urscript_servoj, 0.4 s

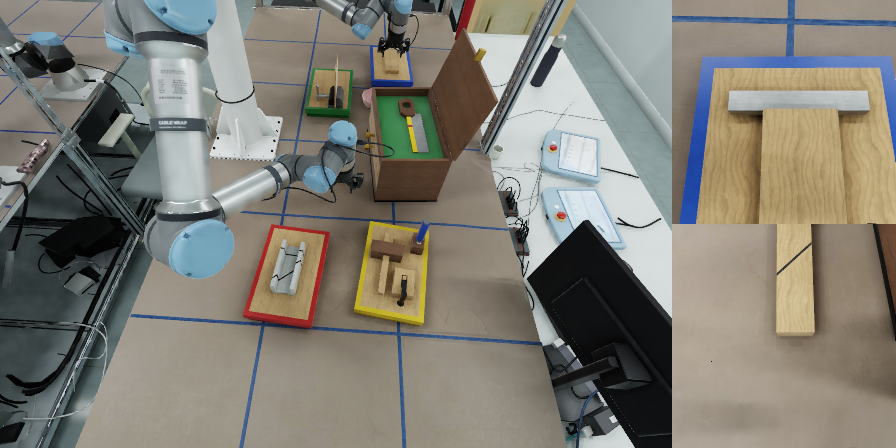R joints 42 -86 109 -64 124 -26, 405 -348 93, 1 20 -98, 100 -1 1, 63. L joints -58 -115 -82 -88 -112 -126, 614 546 83, -1 34 -94, 100 1 0, 84. Camera 415 -1131 1006, -2 57 -82, 100 5 1
servoj([0.7373, -1.5089, 1.8951, -1.1146, 2.1581, -0.4488]) # right
rq_move(73) # right
servoj([-1.0152, -2.0041, -1.4339, -1.5343, -1.9534, -2.1963]) # left
rq_move(11) # left

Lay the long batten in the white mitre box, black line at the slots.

servoj([0.7306, -1.4984, 1.8900, -1.1175, 2.1532, -0.4435]) # right
rq_move(74) # right
servoj([-1.0165, -2.0037, -1.4372, -1.5321, -1.9542, -2.1961]) # left
rq_move(12) # left
